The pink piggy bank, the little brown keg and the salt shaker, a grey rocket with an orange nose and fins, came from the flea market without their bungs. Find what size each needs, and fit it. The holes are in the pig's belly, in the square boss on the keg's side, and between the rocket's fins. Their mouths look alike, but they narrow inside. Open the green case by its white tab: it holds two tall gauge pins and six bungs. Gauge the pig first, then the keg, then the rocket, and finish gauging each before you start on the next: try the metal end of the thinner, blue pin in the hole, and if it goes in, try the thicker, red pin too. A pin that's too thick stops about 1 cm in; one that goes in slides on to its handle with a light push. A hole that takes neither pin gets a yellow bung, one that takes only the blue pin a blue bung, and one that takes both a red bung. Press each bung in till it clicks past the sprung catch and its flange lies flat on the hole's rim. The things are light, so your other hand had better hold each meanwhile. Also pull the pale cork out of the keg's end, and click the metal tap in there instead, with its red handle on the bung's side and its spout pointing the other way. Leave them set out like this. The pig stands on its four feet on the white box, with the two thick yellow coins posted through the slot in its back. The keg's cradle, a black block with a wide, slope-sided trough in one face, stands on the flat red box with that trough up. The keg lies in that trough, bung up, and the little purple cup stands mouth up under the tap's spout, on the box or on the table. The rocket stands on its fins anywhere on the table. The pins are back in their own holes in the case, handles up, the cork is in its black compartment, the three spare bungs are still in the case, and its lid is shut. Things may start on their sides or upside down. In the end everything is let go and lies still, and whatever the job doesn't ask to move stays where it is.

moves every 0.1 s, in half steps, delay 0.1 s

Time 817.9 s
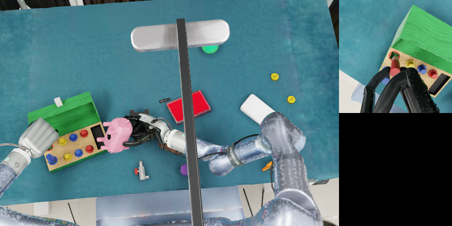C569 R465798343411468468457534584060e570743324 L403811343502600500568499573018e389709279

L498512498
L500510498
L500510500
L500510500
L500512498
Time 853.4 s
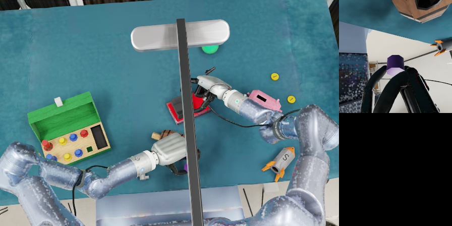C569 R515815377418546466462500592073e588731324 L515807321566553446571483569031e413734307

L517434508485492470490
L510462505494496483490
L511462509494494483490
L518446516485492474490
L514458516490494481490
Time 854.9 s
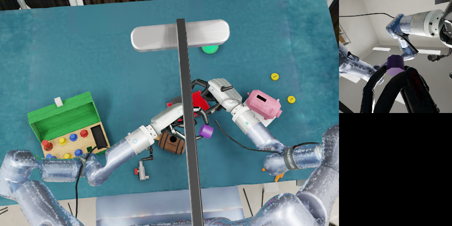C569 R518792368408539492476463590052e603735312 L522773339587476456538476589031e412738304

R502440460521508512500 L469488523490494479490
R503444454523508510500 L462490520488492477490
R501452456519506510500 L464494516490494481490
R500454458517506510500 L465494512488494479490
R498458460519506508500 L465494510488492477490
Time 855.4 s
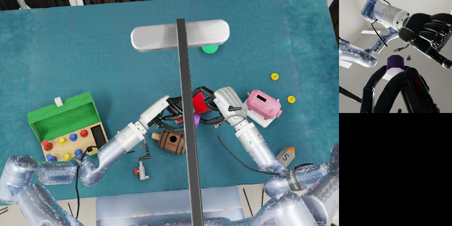C569 R518778357406532504484445582052e607740304 L514769345582454465528480594031e412742301

R498466466515506508500 L469498507490494481490
R497472474514504505500 L479498504490494483490
R496476477514504505500 L488500501492494485490
R498480480512504505500 L490500499492496485490
R498484484510502505500 L492500501493496487490
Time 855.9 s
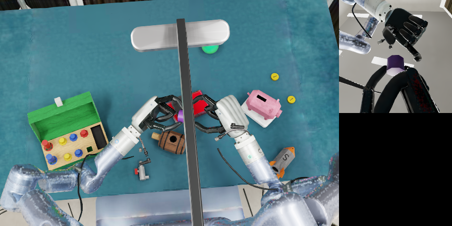C569 R517770349404527512490433574052e607745299 L508768347575438475520485597031e413747298

R499488490508502503500 L494500499495498491490
R497490492510504503500
R497490492514504503500
R495490491516502504500
R495490491515504506500
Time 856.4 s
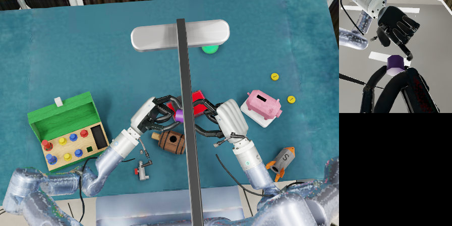C569 R517768347404523516493426567052e605750297 L507768347572434478518487598031e414749296

R497492494510504505500
R498494498
R502498502
hold
hold
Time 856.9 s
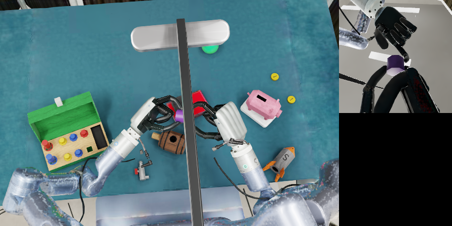C569 R516767345404520518495422562052e603753296 L507768347572434478518487598031e414749296

R502496502
hold
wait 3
R488502501498502502500
R478506502496504504500
R478506502495504506500
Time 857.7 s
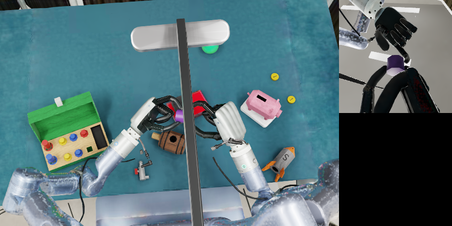C569 R515767346404519520498422563052e602754295 L507768347572434478518487598031e414749296

R484504502
R485506505
R485506505
R488504503
R488504503
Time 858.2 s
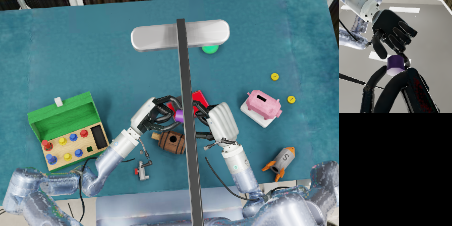C569 R511767346404517521500423564052e599758295 L507768347572434478518487598031e414749296

R486506503
R490504503
R496502502500500500460
R500502502500500498460
R500502500500500498474
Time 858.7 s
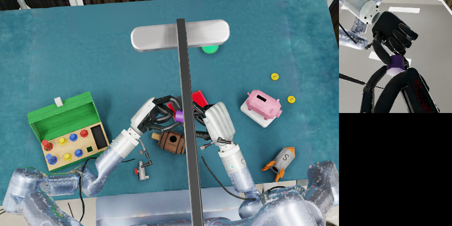C569 R509768347404517521500423564031e597759296 L507768347572434478518487598031e414749296

R500502500500500498474
R500502500500500500474
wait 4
L500500502500500500525
L498500502500500500525
L494500501500500500519
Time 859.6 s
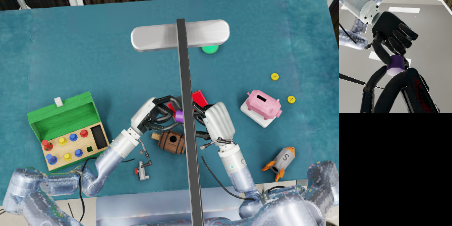C569 R509768347404517521500423564031e597759296 L507768347572434478518487598036e414749296

L492502503500500500506
L483506506
L477508506
L475508505
L473506507
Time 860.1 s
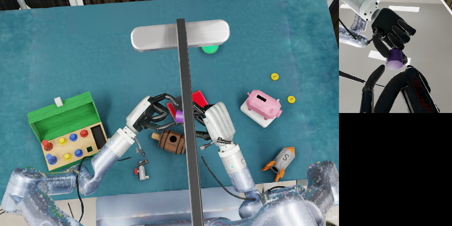C569 R509768347404517521500423564031e597759296 L503769348571433478518487598042e413748296

L477508506504500517500
L483512506507500533500
L487514507504500537500
L491518507502500536500
L495522508502500536534
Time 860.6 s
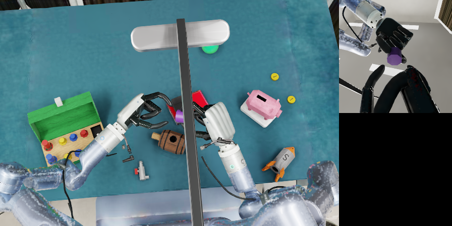C569 R509768347404517521500423564031e597759296 L499772350584451476520488597042e407739297

L497524508504500537534
L499528506504500537517
L499532506504500537506
L498536504504500537505
L496538504502500534500
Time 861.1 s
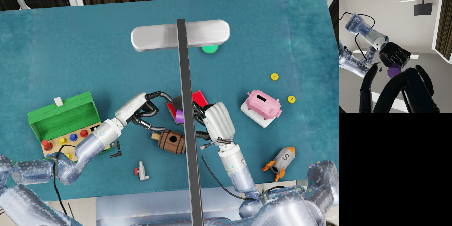C569 R509768347404517521500423564031e597759296 L498780351595484475524490597072e403728299

L494544501502500534500
L492548501504500535500
L490554499502500534500
L488558497502500534500
L487562493502498534500
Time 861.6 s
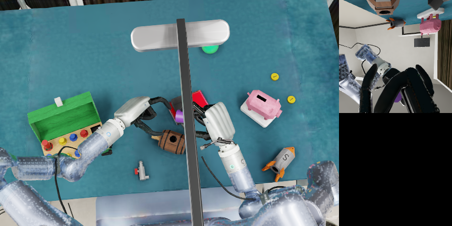C569 R509768347404517521500423564031e597759296 L496793351595518475527493596073e404724302

L489562493505498533500
L497538494500498518500
L498532496501500514500
L496538496504500521500
L497538494502500518500
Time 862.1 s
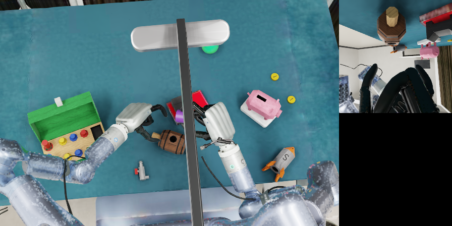C569 R509768347404517521500423564031e597759296 L493806350588542477527496596073e409724307

L501524494501500512500
L498522498501500512500
L502518496501500512500
L502516496501500510500
L502514496501500508500
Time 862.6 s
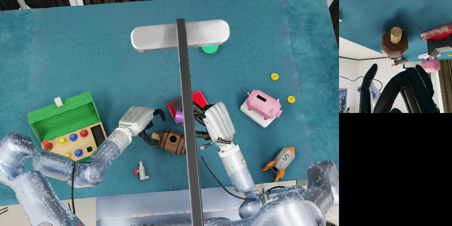C569 R509768347404517521500423564031e597759296 L492812350582553478527498596073e414725310

L500516496501500510500
L502514496501500510500
L504514496501500508500
L502508496
L502504498
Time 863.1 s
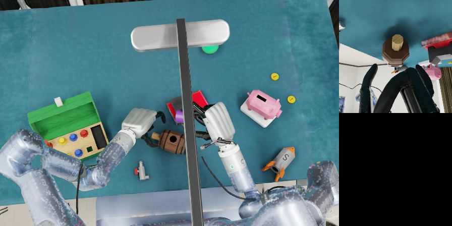C569 R509768347404517521500423564031e597759296 L492816349578560479527499596073e418726313

hold
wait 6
L502504500503504508500
L504508502507506515500
L508512501504508517500
L508518497502512518500
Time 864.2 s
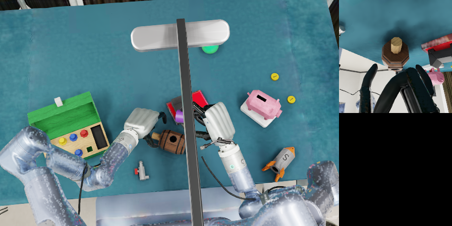C569 R509768347404517521500423564031e597759296 L492817349572566478531499595073e421727314

L513518495501508510500
L517516494
L511512495
L508508499
L508508499
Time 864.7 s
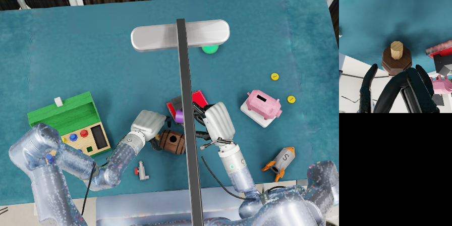C569 R509768347404517521500423564031e597759296 L495821348567570475535500594073e426728316

L510510497
L508508497
L508508499
L508508499
L506504499
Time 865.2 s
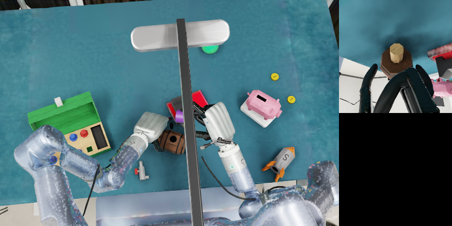C569 R509768347404517521500423564031e597759296 L497824347567570475535500594073e428730316

L504500500500498500460
L502498502500498500460
L502498500500500498460
L502498500500500498460
L500498502500500500460
